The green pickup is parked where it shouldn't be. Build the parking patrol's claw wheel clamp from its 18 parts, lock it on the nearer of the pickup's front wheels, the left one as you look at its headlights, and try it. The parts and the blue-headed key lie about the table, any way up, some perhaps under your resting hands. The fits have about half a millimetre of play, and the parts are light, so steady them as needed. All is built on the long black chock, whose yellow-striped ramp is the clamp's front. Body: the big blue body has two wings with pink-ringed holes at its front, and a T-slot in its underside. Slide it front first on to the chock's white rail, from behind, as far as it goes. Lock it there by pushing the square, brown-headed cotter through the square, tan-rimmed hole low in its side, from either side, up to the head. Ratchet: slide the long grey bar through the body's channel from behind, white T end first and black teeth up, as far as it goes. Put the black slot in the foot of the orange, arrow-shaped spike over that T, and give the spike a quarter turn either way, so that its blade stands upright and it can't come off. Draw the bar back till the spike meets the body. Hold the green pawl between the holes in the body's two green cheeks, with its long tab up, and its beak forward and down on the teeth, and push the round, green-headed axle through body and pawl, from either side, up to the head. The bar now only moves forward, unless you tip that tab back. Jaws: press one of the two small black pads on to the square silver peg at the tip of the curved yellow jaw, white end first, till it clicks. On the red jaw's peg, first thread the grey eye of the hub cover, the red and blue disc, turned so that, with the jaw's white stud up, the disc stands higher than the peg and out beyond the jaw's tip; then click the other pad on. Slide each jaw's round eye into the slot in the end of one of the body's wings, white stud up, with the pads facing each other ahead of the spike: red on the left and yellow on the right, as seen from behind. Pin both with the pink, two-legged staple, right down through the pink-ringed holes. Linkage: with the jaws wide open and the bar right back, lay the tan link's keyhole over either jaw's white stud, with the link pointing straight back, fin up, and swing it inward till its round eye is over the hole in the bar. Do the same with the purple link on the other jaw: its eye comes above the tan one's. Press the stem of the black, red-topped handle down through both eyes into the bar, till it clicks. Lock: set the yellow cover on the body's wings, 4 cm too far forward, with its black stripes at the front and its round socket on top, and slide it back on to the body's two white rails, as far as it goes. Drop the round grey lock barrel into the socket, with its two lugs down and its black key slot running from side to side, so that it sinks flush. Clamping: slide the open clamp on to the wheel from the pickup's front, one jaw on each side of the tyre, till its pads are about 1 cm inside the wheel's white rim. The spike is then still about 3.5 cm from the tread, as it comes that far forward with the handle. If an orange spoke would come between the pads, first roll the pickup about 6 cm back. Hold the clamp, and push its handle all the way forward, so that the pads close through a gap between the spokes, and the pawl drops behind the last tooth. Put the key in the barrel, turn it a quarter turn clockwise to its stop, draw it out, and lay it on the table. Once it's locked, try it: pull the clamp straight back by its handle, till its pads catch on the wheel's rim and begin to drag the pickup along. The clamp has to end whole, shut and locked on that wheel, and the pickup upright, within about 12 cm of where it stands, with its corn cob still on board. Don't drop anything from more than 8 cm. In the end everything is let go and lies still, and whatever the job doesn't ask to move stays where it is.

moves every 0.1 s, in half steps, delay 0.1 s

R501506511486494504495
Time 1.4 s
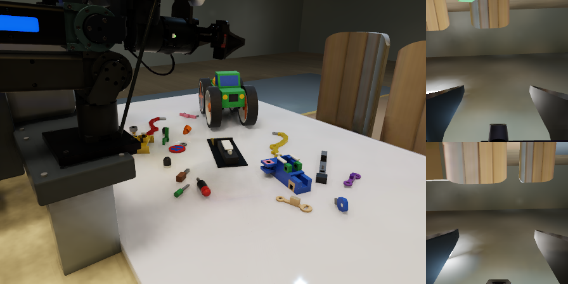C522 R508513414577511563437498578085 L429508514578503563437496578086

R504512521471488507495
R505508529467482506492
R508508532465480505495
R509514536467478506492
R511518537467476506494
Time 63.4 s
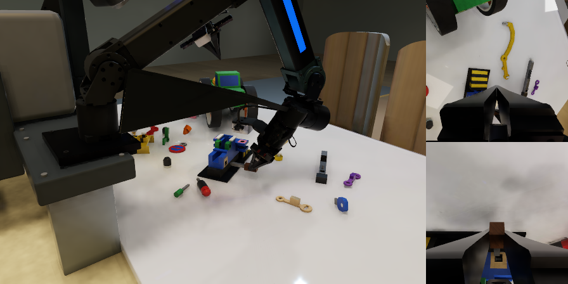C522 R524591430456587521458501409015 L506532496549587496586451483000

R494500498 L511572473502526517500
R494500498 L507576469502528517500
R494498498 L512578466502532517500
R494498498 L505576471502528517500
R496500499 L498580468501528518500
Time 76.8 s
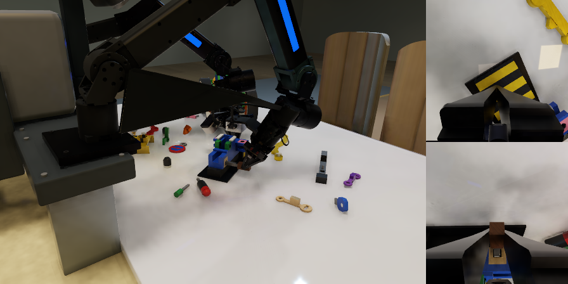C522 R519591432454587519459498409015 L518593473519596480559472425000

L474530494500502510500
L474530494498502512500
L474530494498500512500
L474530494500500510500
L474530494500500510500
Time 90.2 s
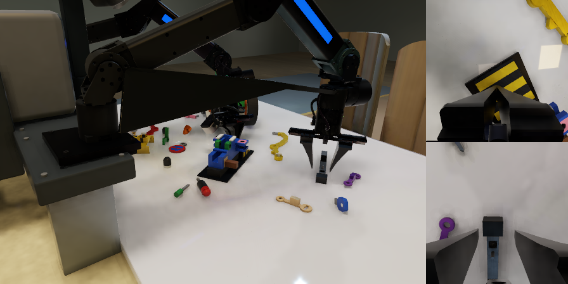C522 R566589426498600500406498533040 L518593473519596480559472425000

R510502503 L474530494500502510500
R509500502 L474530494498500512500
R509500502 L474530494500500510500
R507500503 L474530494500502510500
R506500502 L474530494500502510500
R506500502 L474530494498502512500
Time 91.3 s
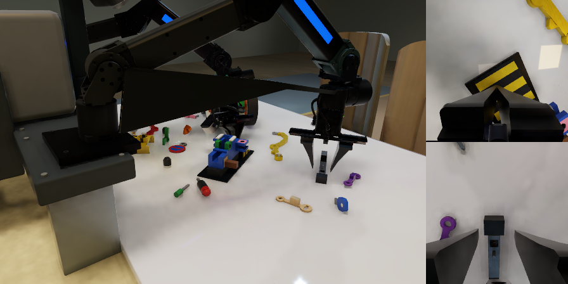C522 R566589426498600500406498533040 L518593473519596480559472425000

R507514503 L474530494500500510500
R506524502 L474530494500500510500
R507528501 L474530494498502512500
R509520502 L474530494498502512500
R509516502 L474530494500502510500
R509514505 L474530494500500510500
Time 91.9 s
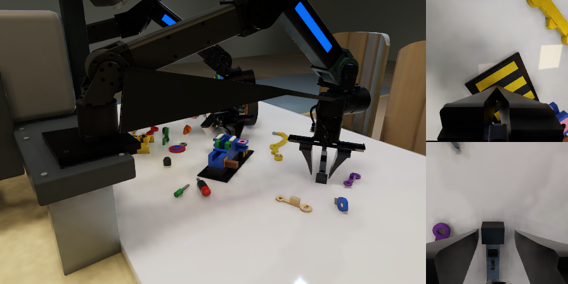C522 R566594426498600500406498533040 L518593473519596480560472425000

R509514505 L474530494500500510500
R507516503 L474530494500502510500
R509512502 L474530494500502510500
R509506502 L474530494500502510500
R509502502 L474530494500500510500
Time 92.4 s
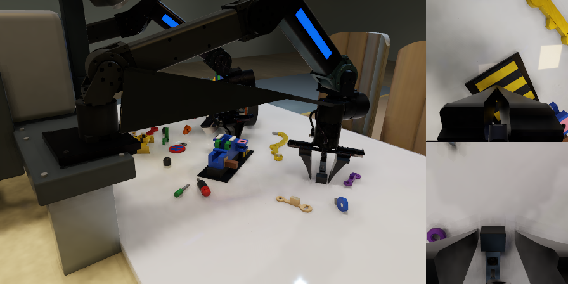C522 R566597426498600500406498533040 L518593473519596480559472425000

R509500502503500497473 L474530494500500510500
R507500503501500498473 L474530494498502512500
R506500502501500498485 L474530494498502512500
R506500502501500498488 L474530494500502510500
R506500502503500497488 L474530494500500510500
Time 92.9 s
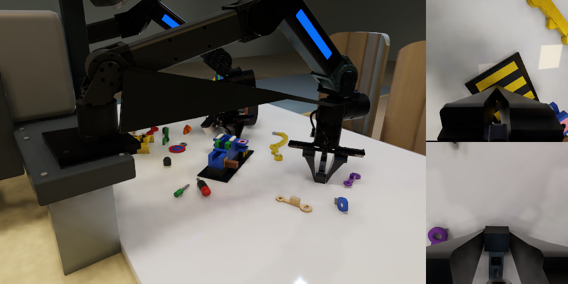C522 R567597426499600500406498533026 L518593473519596480560472425000

R506500502503500497488 L474530494500500510500
R505500504 L474530494500502510500
R503500503 L474530494500502510500
R503500503 L474530494500502510500
R504500501 L474530494498500512500
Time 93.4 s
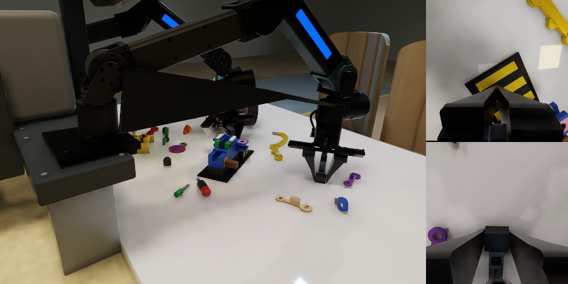C522 R567597426499600500406499533026 L518593473520596480559472425000

R504500501 L474530494498500512500
R503500503 L474530494500502510500
R503500503 L474530494500502510500
R503500503 L474530494500502510500
R503500503 L474530494500500510500
R503500503 L474530494500500510500
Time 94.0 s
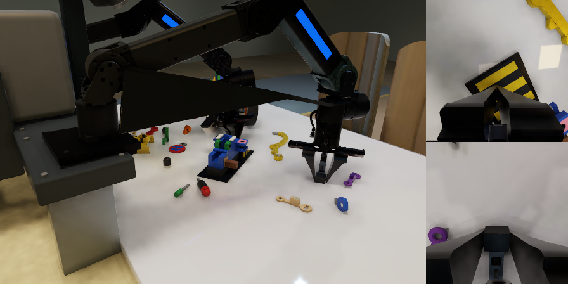C522 R567597426499600501406499533026 L518593473519596480559472425000

R504500501 L474530494500502510500
R504500501 L474530494500502510500
R503500503 L474530494498502512500
R500474503 L478504498499500507500
R497448500500500500490 L485480503499500504500
R474418500 L485452521500492503500
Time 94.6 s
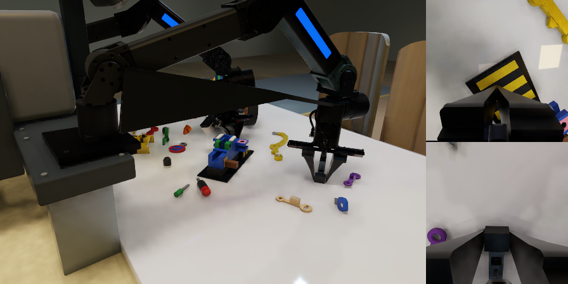C522 R566596426498600500406498533026 L517593473519596480560473425000

R454402499501502496490 L490430538500484500500
R434406498503504497490 L479430560499470502500
R427416495504504495490 L465440572496460505500
R434434490504504495490 L460458565498462506500
R445448492503504493490 L464466554498466506500
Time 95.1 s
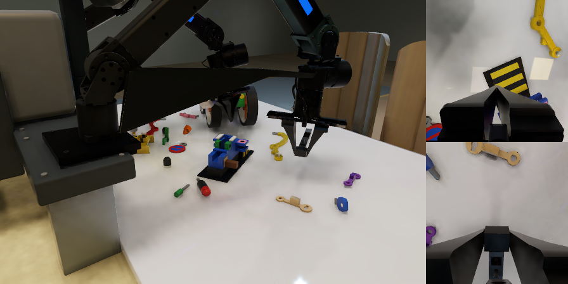C522 R550576422496600498406497534026 L514575485524596483572471437000

R451456491503504493490 L466470545496470505500
R474470497502504494490 L476486524497480503500
R473472496504504495490 L474486525497480503500
R456472488504504495490 L466480532497476503500
R441466483 L462470541496472505500
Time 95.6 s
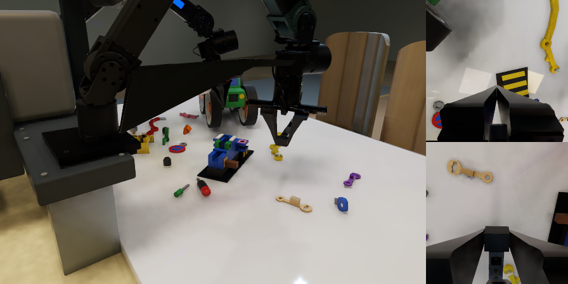C522 R537569419498600499407498537026 L508567493527595487583470453000

R469476493504502495490 L475482531499480504500
R469480493502502494490 L470488525499480504500
R456480485502502494490 L459484526496476505500
R441476481 L455474536496472502500
R469482490504502495490 L472484529499480502500
